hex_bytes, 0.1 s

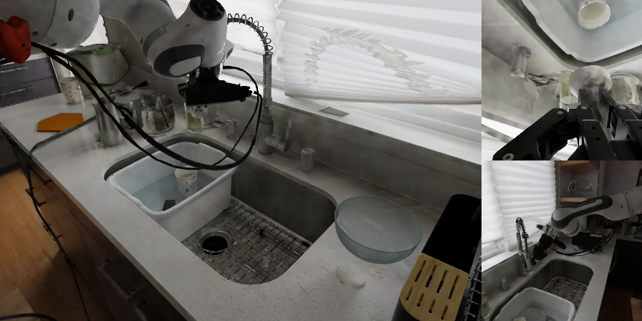R -120 333 867, -16 79 59, -97 -1 -25, 12. Camera 549, -1 52 85, 100 2 0

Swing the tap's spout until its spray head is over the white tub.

7DE80281C80B80380FDB0
